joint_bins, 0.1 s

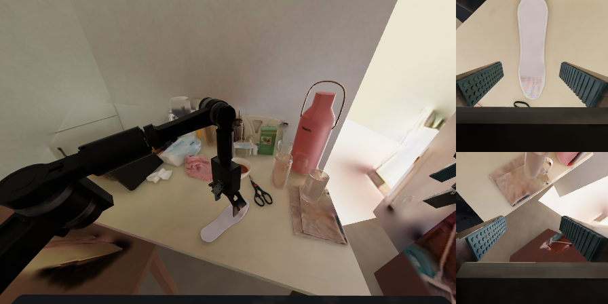R joints 54 3 -106 103 124 -19, 350 -485 281, 31 0 -95, 64 -74 21, 84. L joints -16 103 -43 76 -99 -11, 456 11 84, 0 0 -100, 72 70 0, 84. Torso joints 54. Base. Camera 103 0 547, 85 1 -53, 0 -100 -1

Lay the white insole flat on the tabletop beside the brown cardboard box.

128 128 128 128 128 128 255 131 123 119 130 130 125 255 128 128 128 128
